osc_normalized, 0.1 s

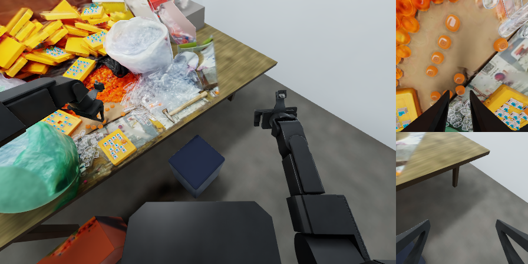R 608 -271 71, 83 -9 -55, -1 -99 14, 99. L 588 417 43, -1 -1 -100, -28 -96 1, 30. Base. Camera 221 27 584, 49 -2 -87, -1 -100 2

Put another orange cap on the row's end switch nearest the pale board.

[0.000, 0.000, 0.000, 0.000, 0.000, 0.000, -0.98, 0.006, -0.004, -0.014, 0.000, 0.000, 0.000, 0.38, 0.000, 0.000, 0.000]
